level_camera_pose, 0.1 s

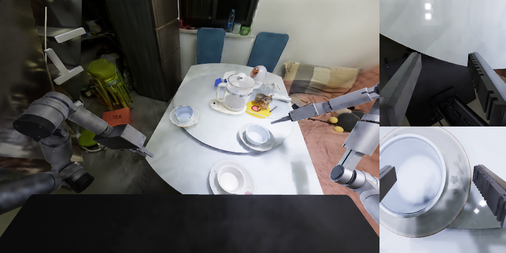R 427 463 420, -41 84 36, 88 26 40, 60. L -171 472 246, 47 88 1, 86 -45 -23, 36. Base. Head 0 50. Camera 622, 0 77 64, 100 0 0
R607616355459584536588526540060 L457618311547588501586455477036 B500500500 E500500

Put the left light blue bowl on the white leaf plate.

done
